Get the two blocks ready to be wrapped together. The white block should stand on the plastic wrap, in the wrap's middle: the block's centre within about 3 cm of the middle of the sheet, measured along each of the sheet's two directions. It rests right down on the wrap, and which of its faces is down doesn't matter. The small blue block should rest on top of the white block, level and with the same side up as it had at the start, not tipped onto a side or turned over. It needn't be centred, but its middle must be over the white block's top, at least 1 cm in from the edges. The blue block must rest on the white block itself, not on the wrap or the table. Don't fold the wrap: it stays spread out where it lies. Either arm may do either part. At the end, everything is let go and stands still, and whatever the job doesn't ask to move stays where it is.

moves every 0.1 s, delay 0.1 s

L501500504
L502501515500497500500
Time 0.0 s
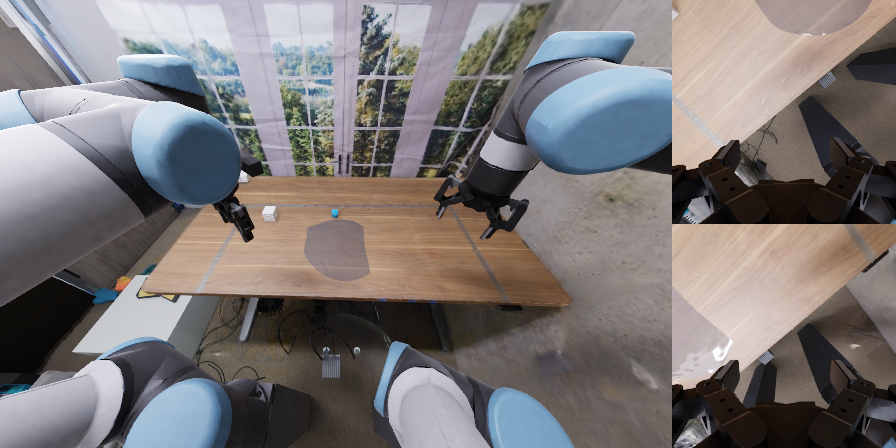C546 R570580323500600499573500432085 L442584325497600497575500434085

L503503533500493500500
L504507555501488500500
L503514577501483499500
L501523598501479499500
L495536615501476499500
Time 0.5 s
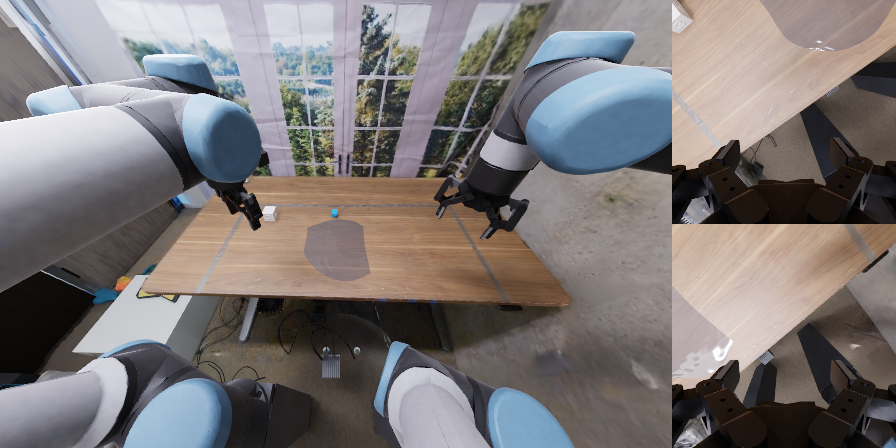C546 R570580323500600499573500432085 L443585339498600498582501442085

L487550627501473499500
L487544601501479499500
L479556604501478499500
L471568605501477499500
L475557582501482500500
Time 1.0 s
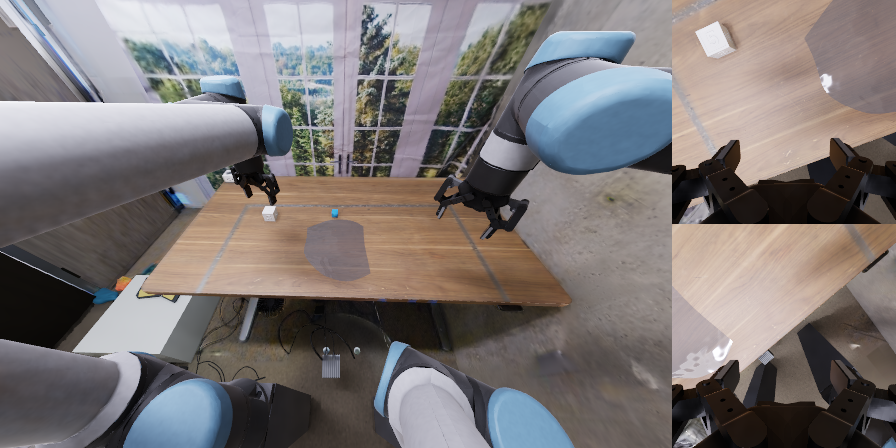C546 R570580323500600499573500432085 L440598373499600499593500464085

L468569586501480500500
L462577583501480500500
L456586583501479499500
L463570563500484499500
L463569555500485499500
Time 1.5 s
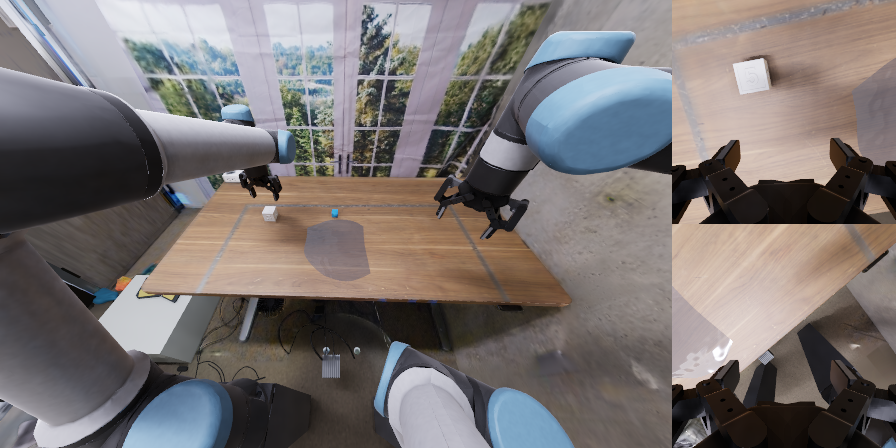C546 R570580323500600499573500432085 L429620398500600500599500484085

L467561544500487500500
L473551533500490500500
L481537522500493500500
L488524513500496500500
L493514506
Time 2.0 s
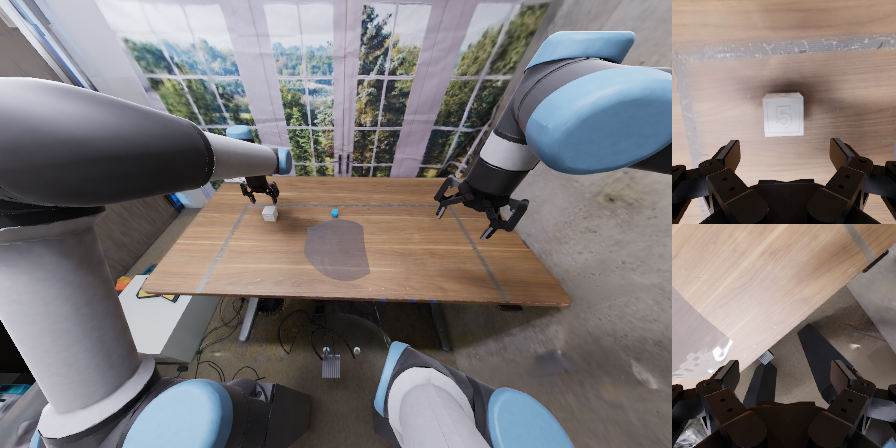C546 R570580323500600499573500432085 L421634409500600500600500494085

L496508503
L498505501
L498503500
L499502500
hold
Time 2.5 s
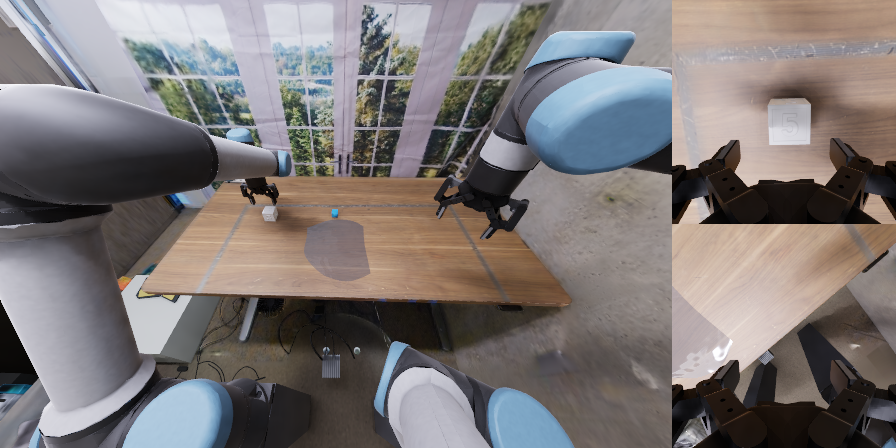C546 R570580323500600499573500432085 L420636410500600500600500495085

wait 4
L501506501
L503511502500499500500
L504517504
L504515504
L504518504
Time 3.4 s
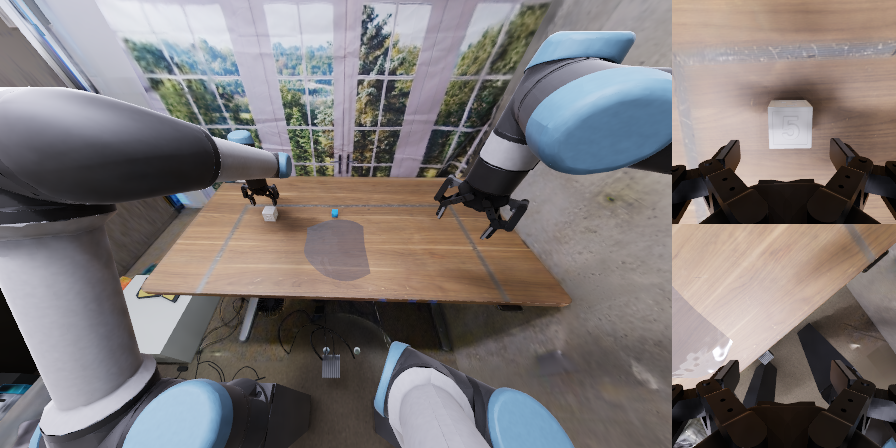C546 R570580323500600499573500432085 L421638411500600500600500496085

L504519503
L504522503
L504518502
L504520501
L503521501
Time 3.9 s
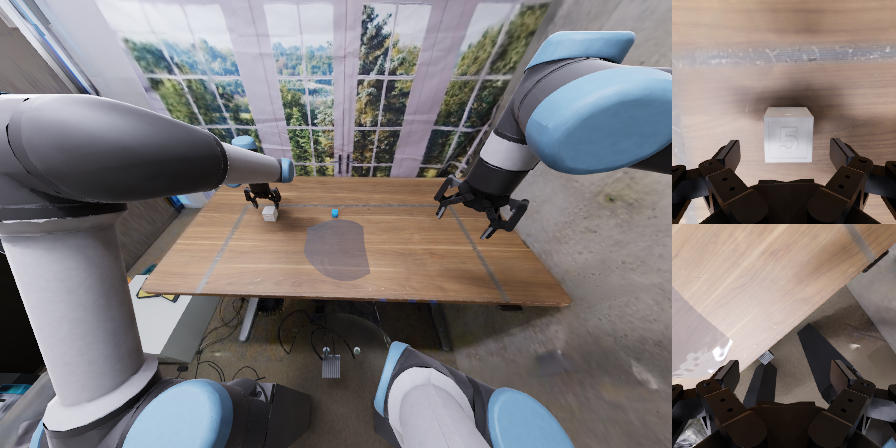C546 R570580323500600499573500432085 L421644412500600501600500496085

L503524500
L502520500
L502519499
L502518499
L502516498
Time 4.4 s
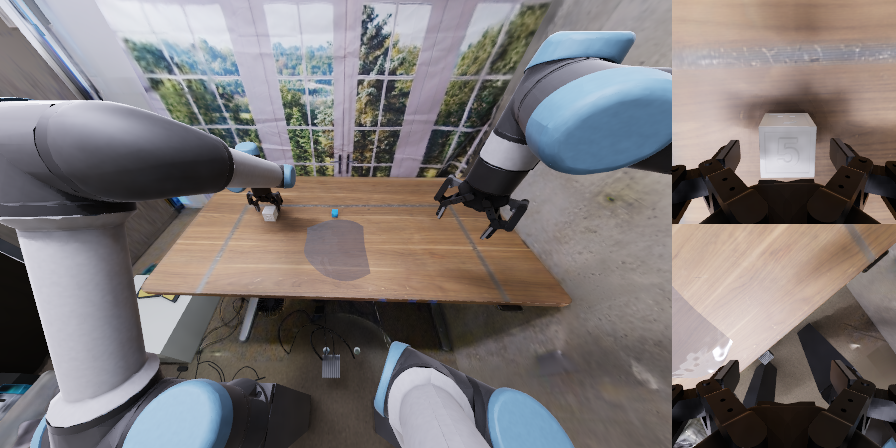C546 R570580323500600499573500432085 L422649413500600501600500496085

L502514498
L501510498500500500460
L501507498500500500460
L501505498500500500460
L501504498
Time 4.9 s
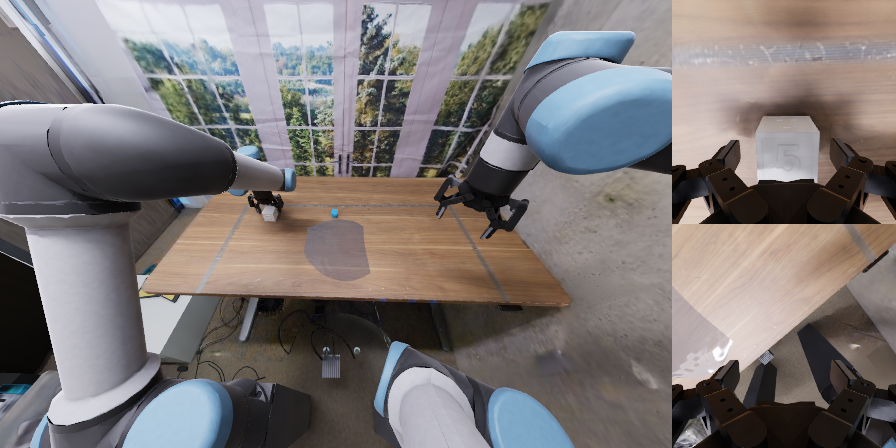C546 R570580323500600499573500432085 L422652413500600501600500496075

L501503498499500500460
L501503498499500500460
L501502499499500500460
L501501498499500500460
L501501498499500500460
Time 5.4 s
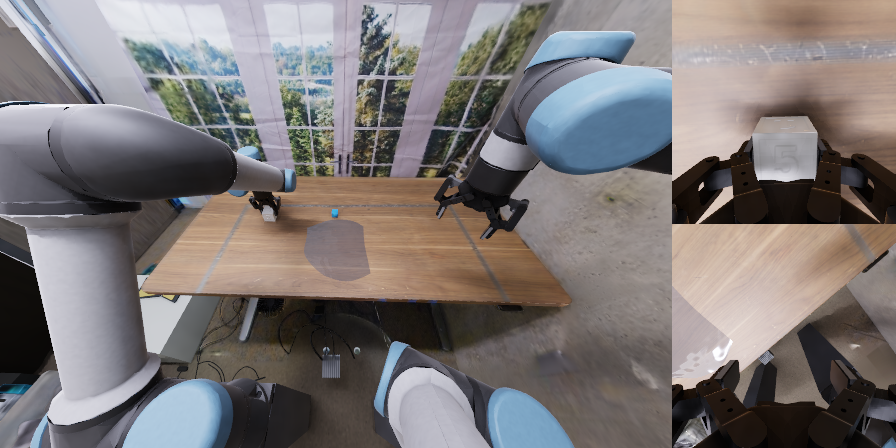C546 R570580323500600499573500432085 L422652413500600501600500497048

L501501498
L501501499
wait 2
L501495499
L501489499
L501483499
L501478499
L501473501
L501471501
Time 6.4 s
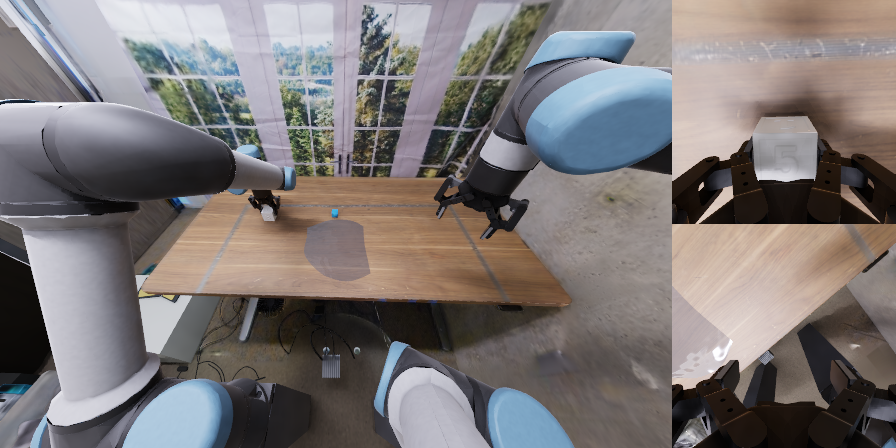C546 R570580323500600499573500432085 L422649412500600499600500497048

L501470502
L501469502
L501475502
L501480502
L501486502
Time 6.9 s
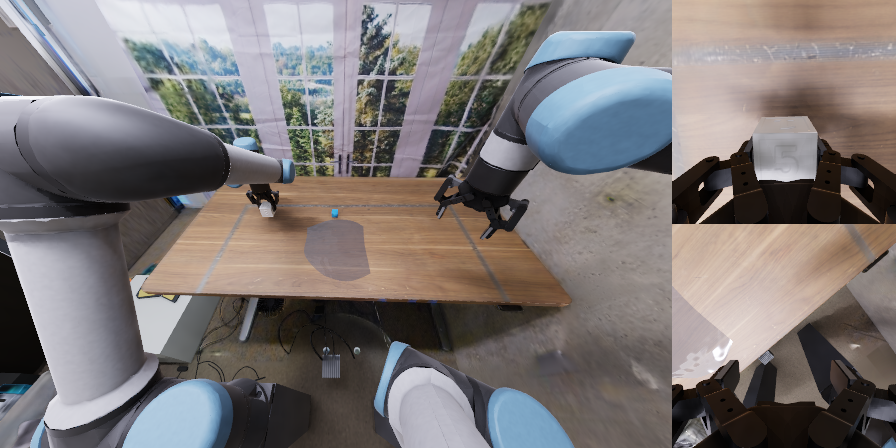C546 R570580323500600499573500432085 L422643412500600499600500497048

L501490502
L501492502
L501493502
L501493502
L501495502
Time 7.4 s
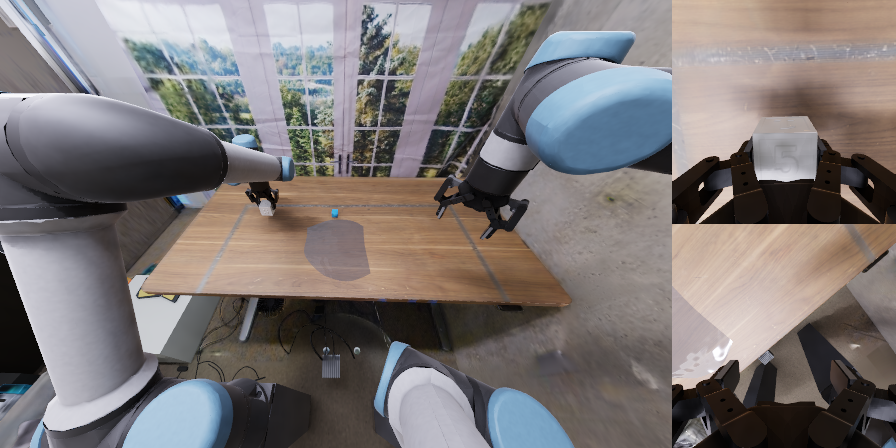C546 R570580323500600499573500432085 L422641412500600499600500497048

L500497501
hold
hold
hold
hold
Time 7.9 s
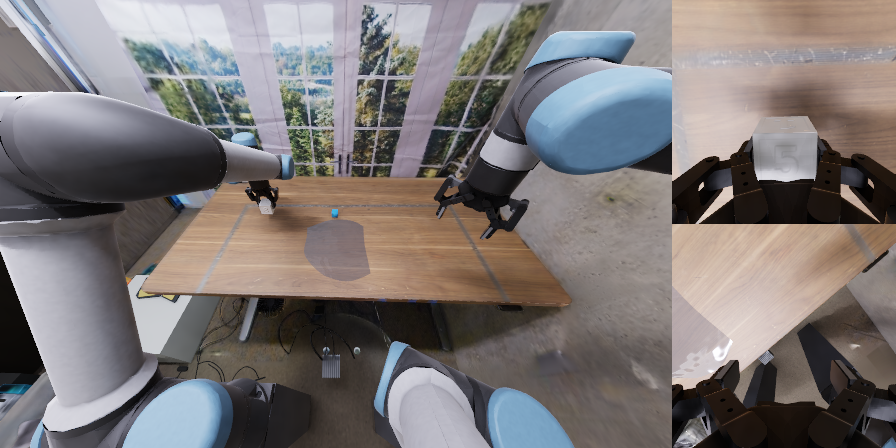C546 R570580323500600499573500432085 L422640412500600500600500497048

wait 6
L513501497
L548501489
L595500473
L643498451
L626497455
L594497463
L607498447
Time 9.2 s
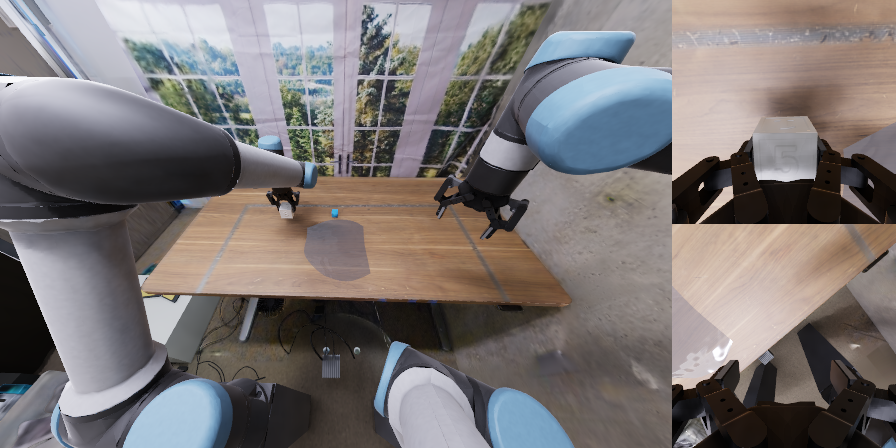C546 R570580323500600499573500432085 L452640403500600500600500497047

L624499425
L604499435
L607500421
L593501421
L574501431
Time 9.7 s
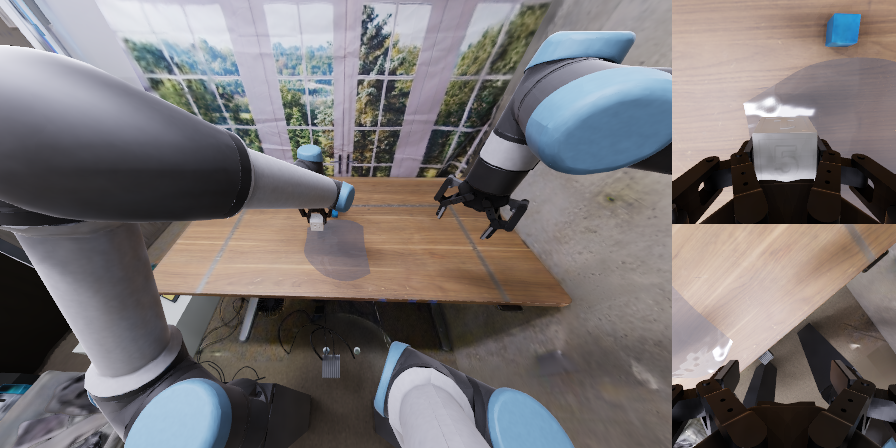C546 R570580323500600499573500432085 L486640382500600500600500497047

L550501451
L527501471
L511500488
L502500498
L497499503
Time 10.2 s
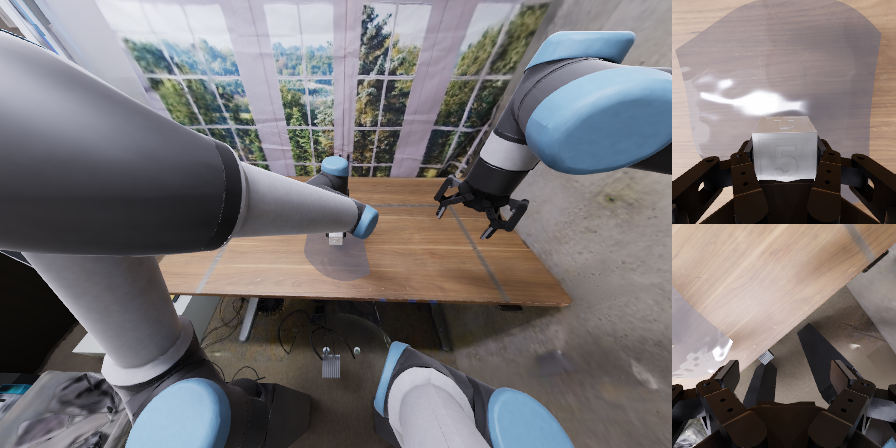C546 R570580323500600499573500432085 L500641368500600500600500497047

L495499505
L495499506
L495499506
L497499505
L498500503
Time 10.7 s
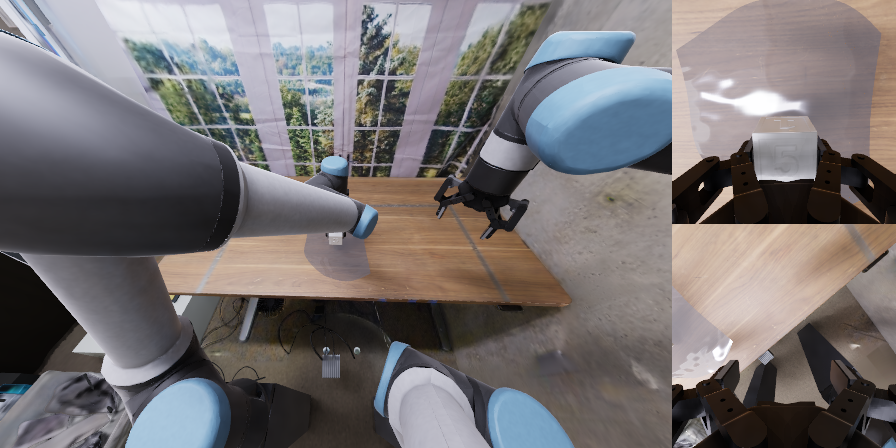C546 R570580323500600499573500432085 L499640369500600500600500497047

hold
hold
L501501499
L501501499
L501501499
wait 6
L500506500
L500512500
L500516499
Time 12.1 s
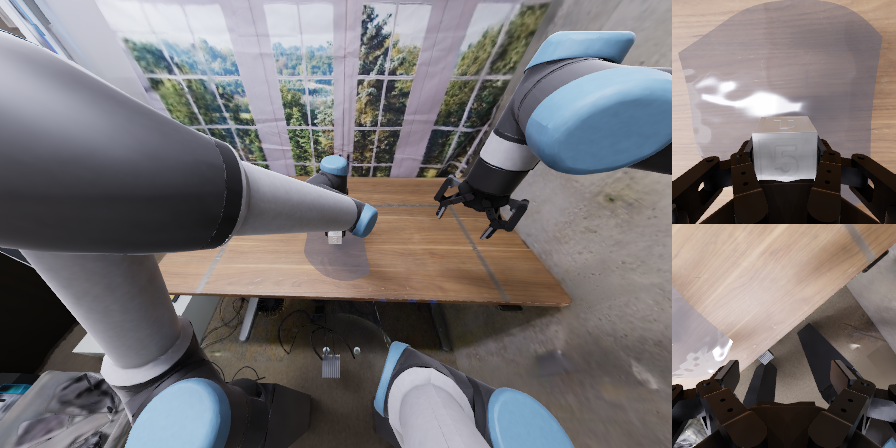C546 R570580323500600499573500432085 L499641370500600500600500497047

L500520499
L499523499
L499523499
L499521499
L499518499
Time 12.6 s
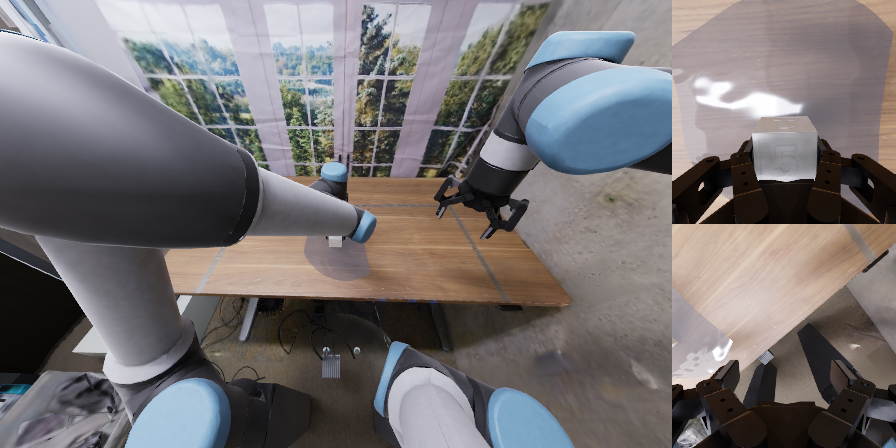C546 R570580323500600499573500432085 L499647370500600500600500497047

L499514499
L499512500
L499508500500500500529
L499505500500500500529
L499503499500500500529
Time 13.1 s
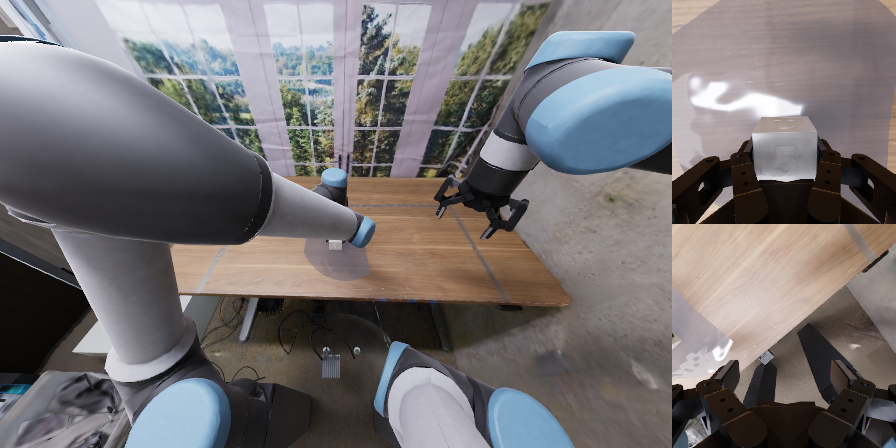C546 R570580323500600499573500432085 L499650370500600500600500497047

L499502499500500500529
L499502499500500500528
L499501499500500500512
hold
hold
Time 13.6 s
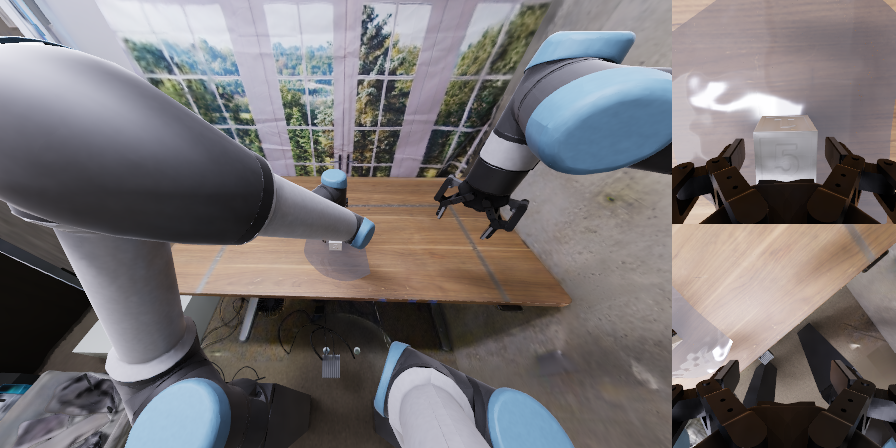C546 R570580323500600499573500432085 L499651370500600500600500497076

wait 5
L500493501
L500487501
L500482501
L501477501
L501474501
L501473502
L501472502
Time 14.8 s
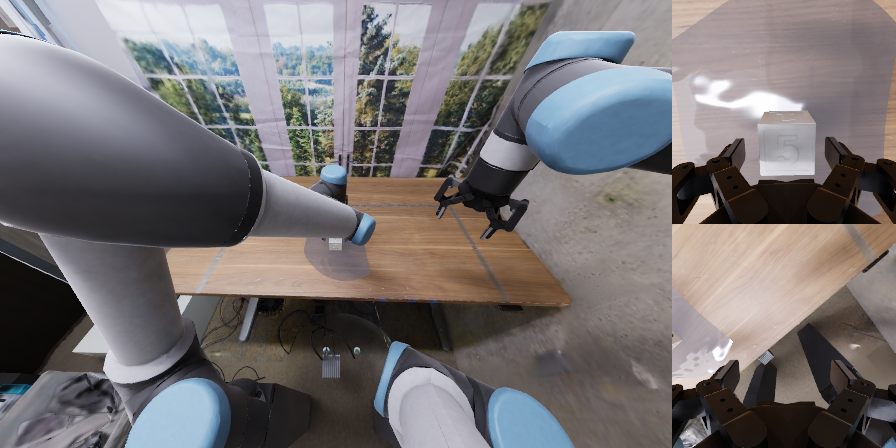C546 R570580323500600499573500432085 L499646369500600500600500497076

L501474502
L501480502
L501486502
L501491502
L501494502
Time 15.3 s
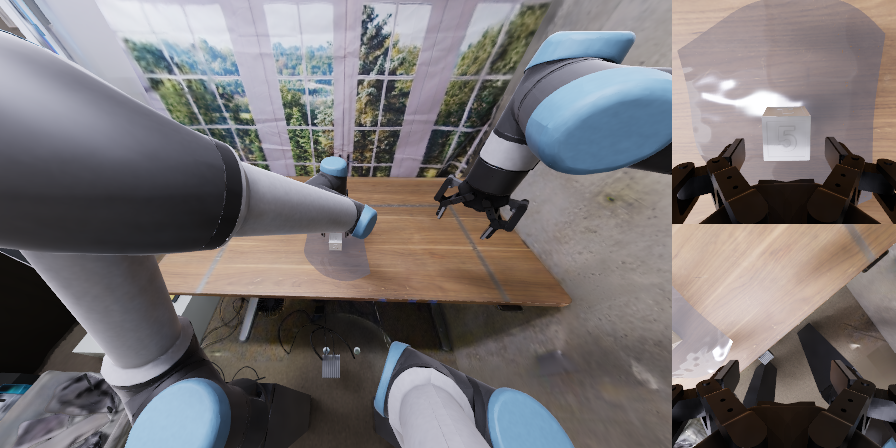C546 R570580323500600499573500432085 L499641369500600500600500497076

L501496502
L501498501
hold
hold
hold
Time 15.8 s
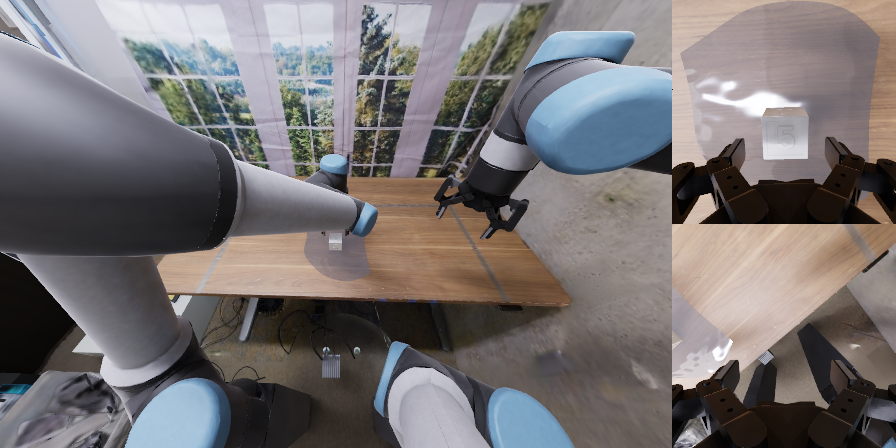C546 R570580323500600499573500432085 L499639370500600500600500497076

hold
L501501506
L502500523
L504500548
L503501574
L500503595499501501500
L494506608499502501500
L488509609
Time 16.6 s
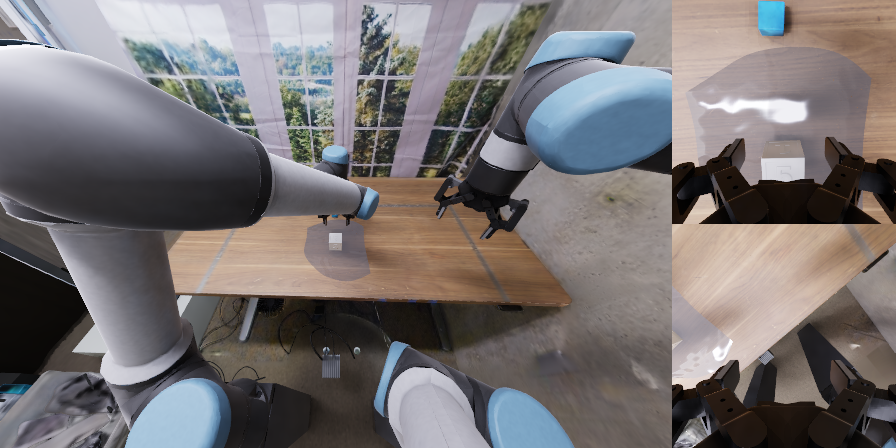C546 R570580323500600499573500432085 L500639389501600501600499496076

L484511599
L484511577
L487509551
L491507530
L495506515
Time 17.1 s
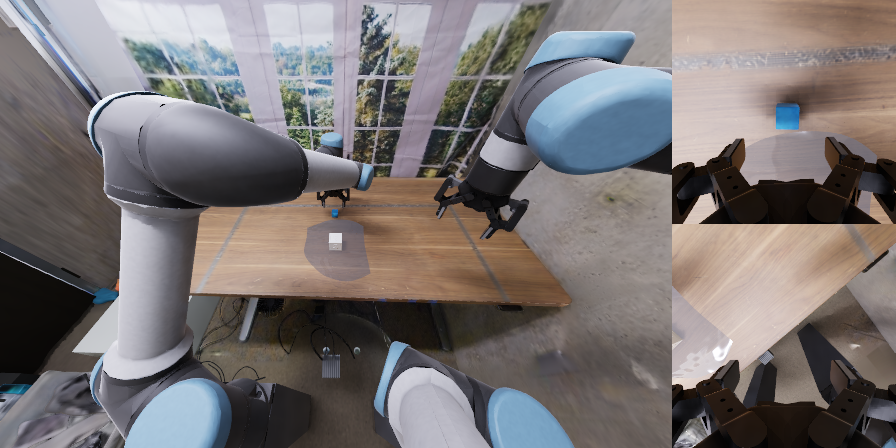C546 R570580323500600499573500432085 L496640413500600500600500495076

L497505507
L498504503
L498504501
L499503500
L499503499
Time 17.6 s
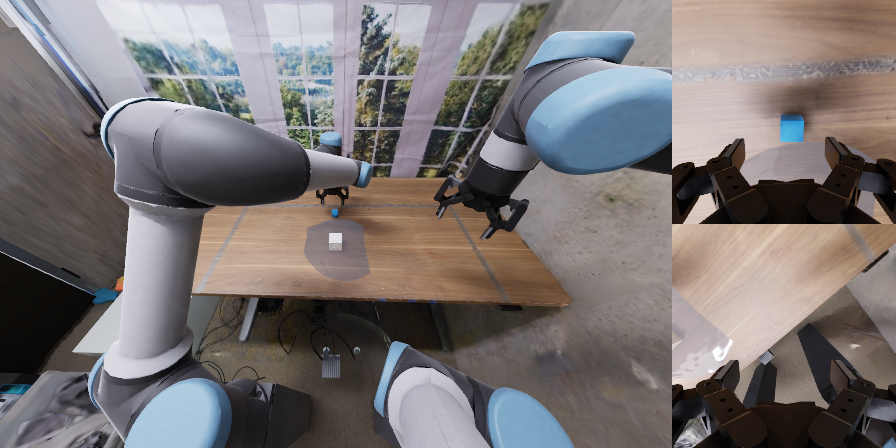C546 R570580323500600499573500432085 L496641415500600500600500495076

hold
hold
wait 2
L502505499500501500491
L504511500500501500491
L506516500500501500491
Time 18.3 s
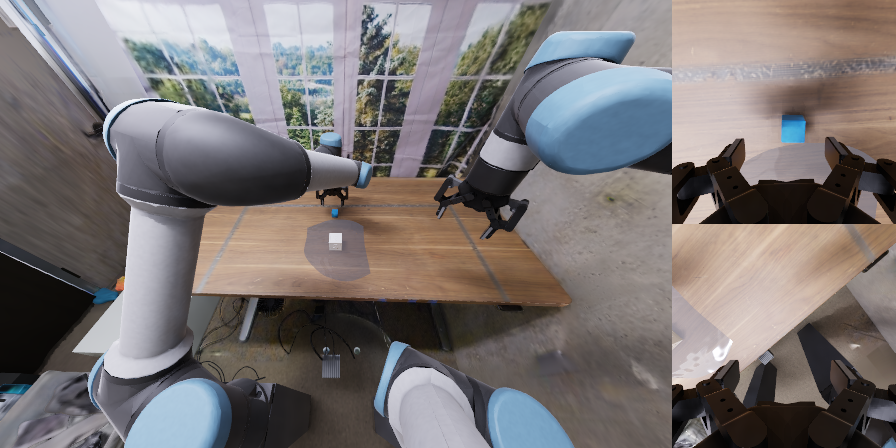C546 R570580323500600499573500432085 L496642415500600500600500495076

L507519500
L507522500500501500487
L506523499500501500491
L505524499500501500491
L504523499500500500491
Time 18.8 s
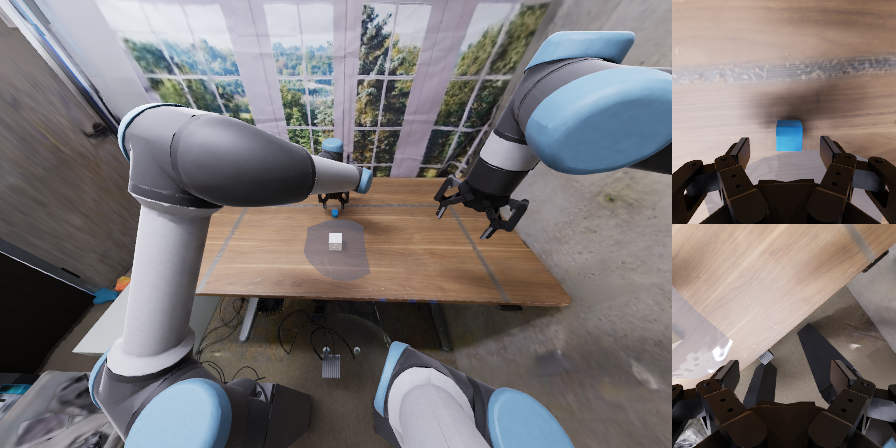C546 R570580323500600499573500432085 L497648415500600500600500494061

L503522499
L503520499
L502517499
L502514500
L502510500500500500460
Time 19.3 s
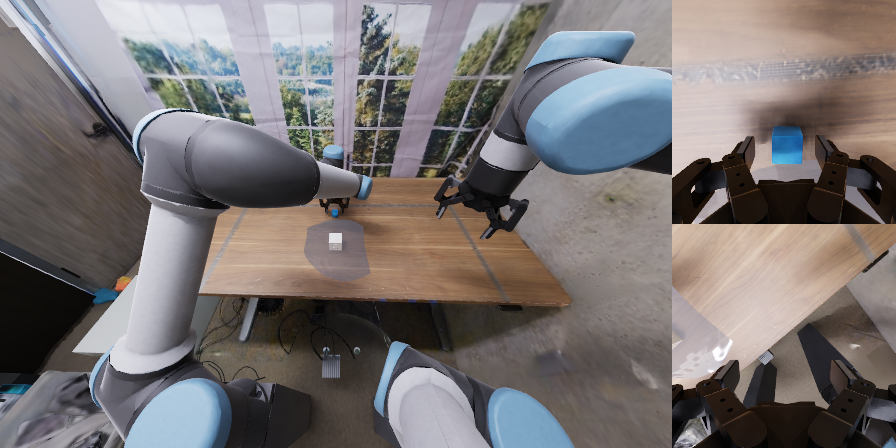C546 R570580323500600499573500432085 L498654415500600500600500494058

L501507500500500500460
L501504499500500500460
L501502499
L501501499500500500460
L501500499500500500467
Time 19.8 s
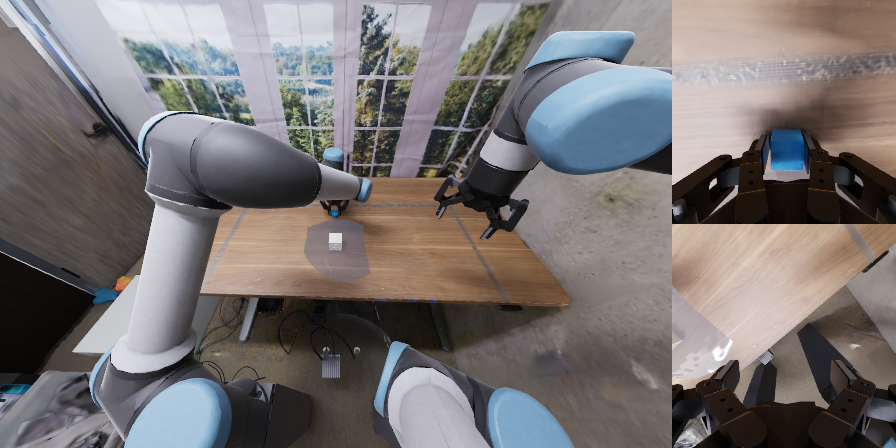C546 R570580323500600499573500432085 L498655415500600500600500494026

L501500499500500500473
L501500499500500500473
L501500499500500500473
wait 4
L500494499
L500488499
L500482499
L500477499
L501474500
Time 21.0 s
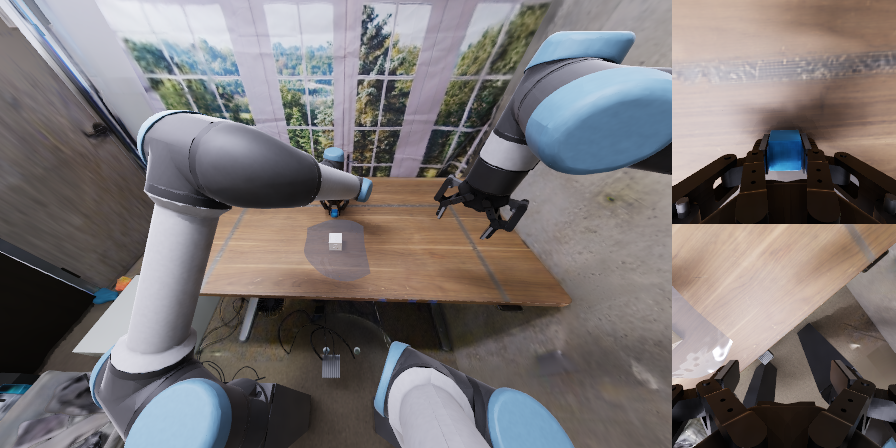C546 R570580323500600499573500432085 L498654415499600500600501494026

L501472501
L502470502
L502469502
L502468502
L502469502
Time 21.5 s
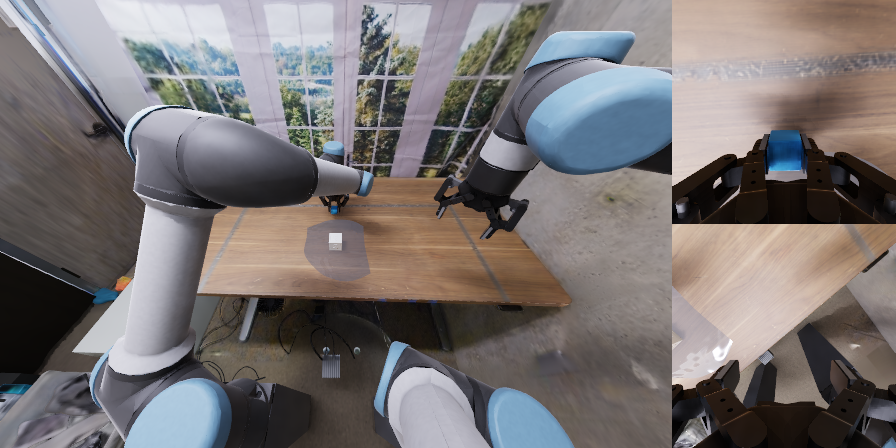C546 R570580323500600499573500432085 L498648415499600499600501494026

L502475502
L501481502
L501486502
L501489502
L501490502
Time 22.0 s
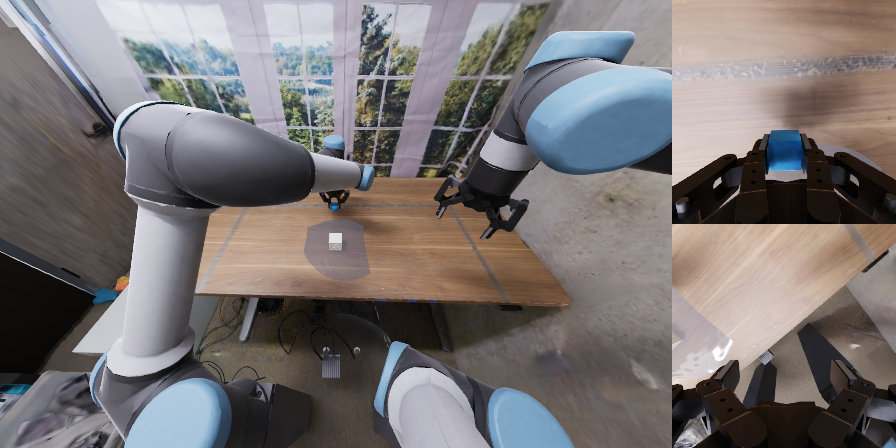C546 R570580323500600499573500432085 L498644415499600499600501494026

L501491502
L501492502
L501494502
L501496501
hold
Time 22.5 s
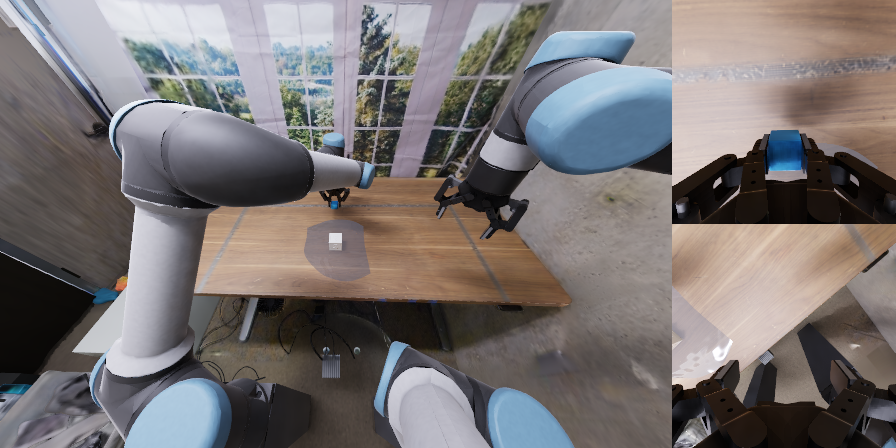C546 R570580323500600499573500432085 L498641415500600500600500494026

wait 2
L500502499
L500502499
L500502499
L500502499
L500502499
L500502499
L499502500
L501500494
L504496478
L508490454
L510484429500498500490
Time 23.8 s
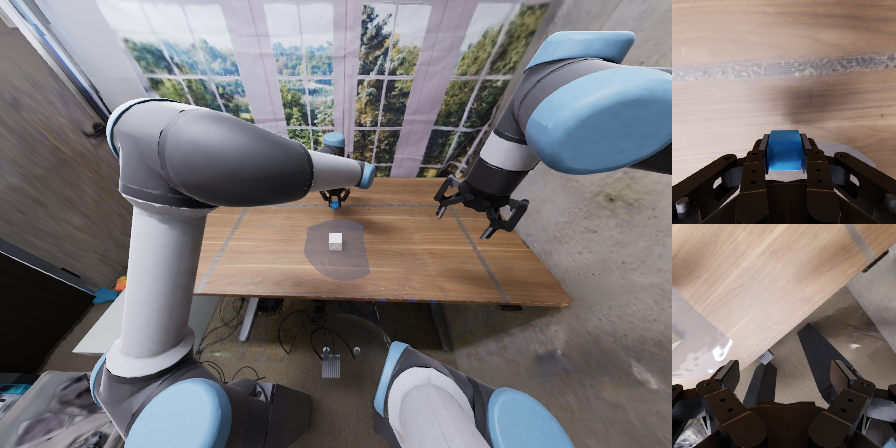C546 R570580323500600499573500432085 L499641412500600500600500494026

L508481406
L504481392500497500490
L499484388500497499490
L494489397501497499490
L493493418
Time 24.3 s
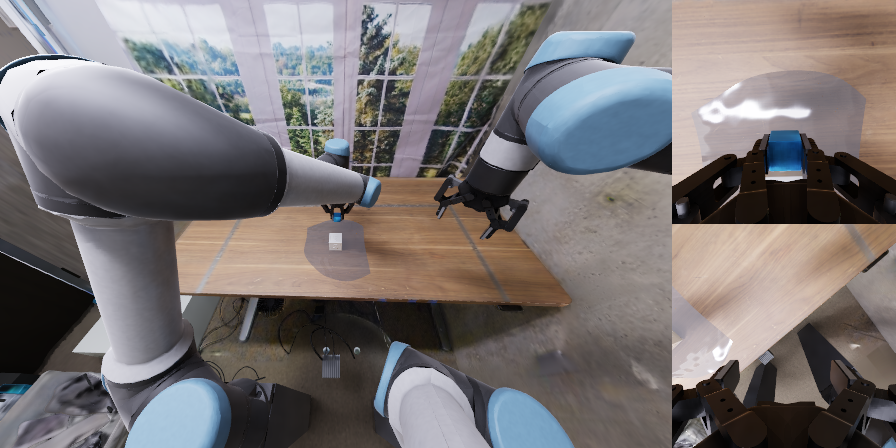C546 R570580323500600499573500432085 L501636383500600500600500497026

L493496444
L495497467
L497498483
L499498492
L500499497
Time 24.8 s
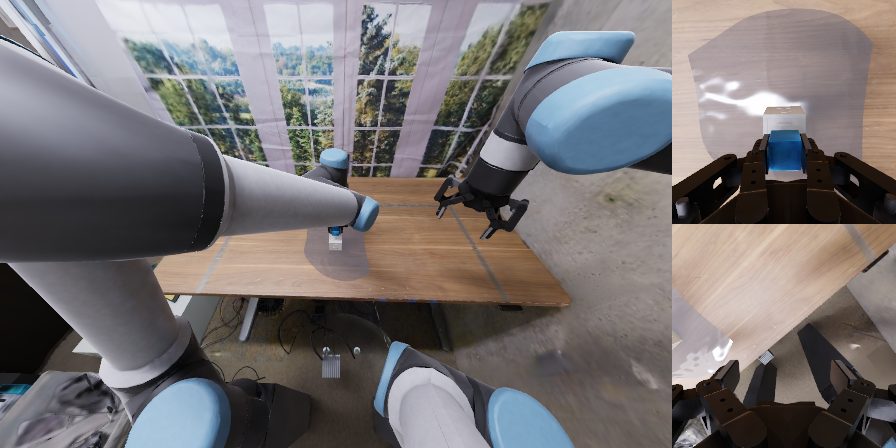C546 R570580323500600499573500432085 L499635370500600500600500498026

hold
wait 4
L499505502
L499511503
L499514503
L498517503
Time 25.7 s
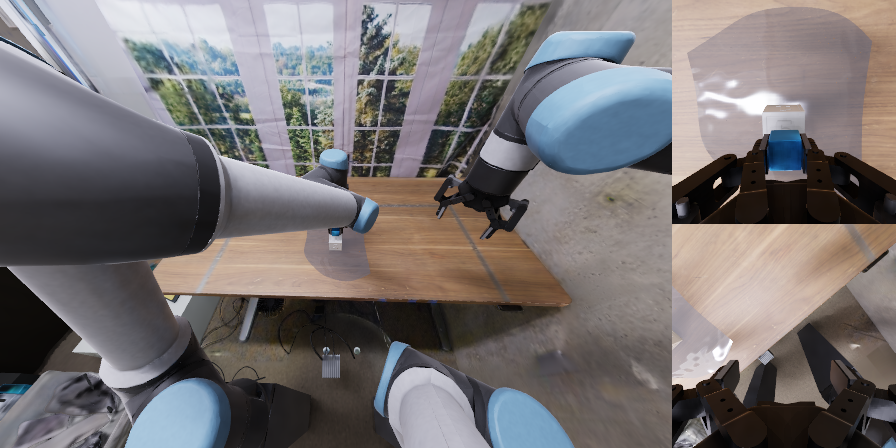C546 R570580323500600499573500432085 L499636370501600501600499498026

L498517502
L498515501
L498513501
L498510500499500501531
L498508500499500501531
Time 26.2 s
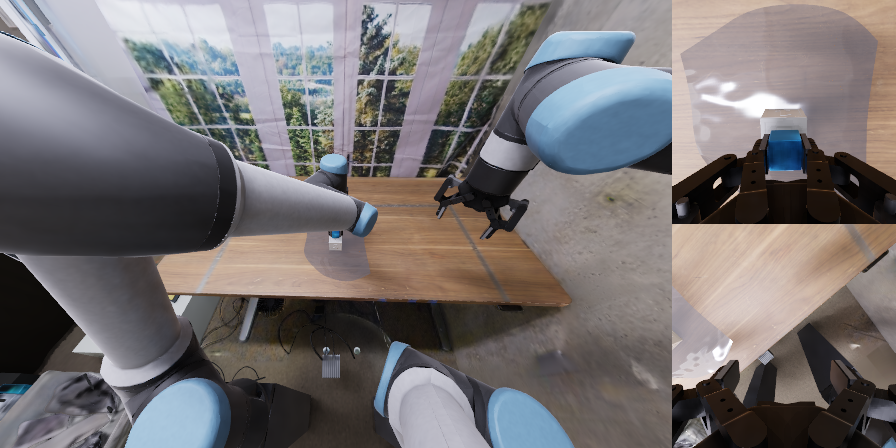C546 R570580323500600499573500432085 L499640370501600501600499498026

L498506500499500501531
L498504500499500501531
L498504500499500501529
L499503500499500500513
L499502500
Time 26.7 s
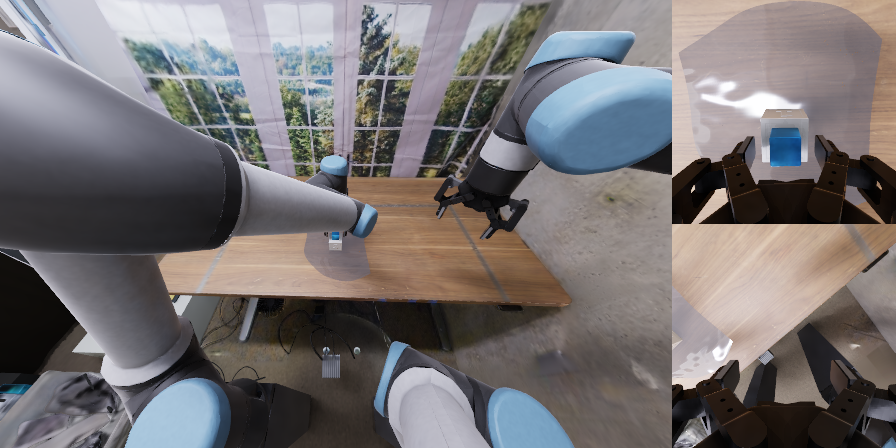C546 R570580323500600499573500432085 L499641370500600500600500498057

hold
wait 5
L500494500
L500488500
L500482500
L500477500
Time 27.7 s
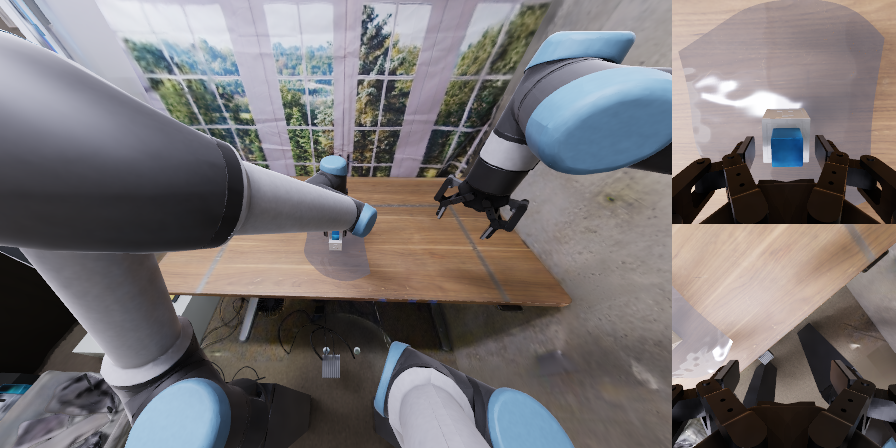C546 R570580323500600499573500432085 L499640370500600500600500498058

L500475501
L500474501
L500474501
L500474500
L500473500
